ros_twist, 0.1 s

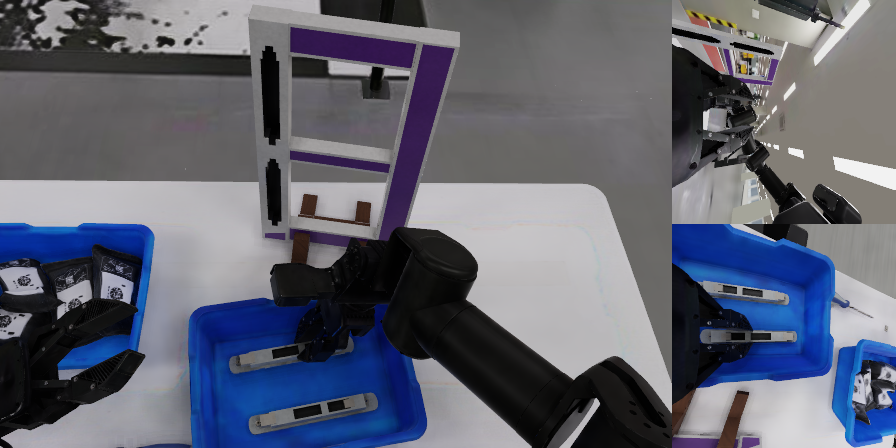R 511 -18 36, -7 39 -92, 98 18 0, 20. L 407 172 330, 24 -86 44, -96 -27 0, 49. Camera 147 8 918, 55 -8 -83, -4 -100 6

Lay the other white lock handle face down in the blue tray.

right_twist: {linear: {x: 0.008, y: 0.004, z: -0.016}, angular: {x: 0.00, y: 0.00, z: 0.00}}
right_gripper: {position: 0.000}
left_twist: {linear: {x: 0.000, y: 0.000, z: 0.000}, angular: {x: 0.00, y: 0.00, z: 0.00}}
left_gripper: {position: 0.050}
